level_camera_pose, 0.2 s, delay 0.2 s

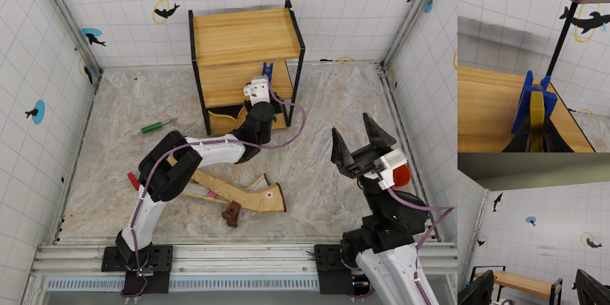R 225 530 354, -41 -60 69, 90 -17 40, 66. L 83 730 644, 14 0 99, 95 -30 -13, 9. Camera 951, -3 87 49, 100 4 0
R556633339459440569590483540066 L521682411514500599595470487009

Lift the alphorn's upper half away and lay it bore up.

R556633339459440569590483540067 L521684411515500599594470485040
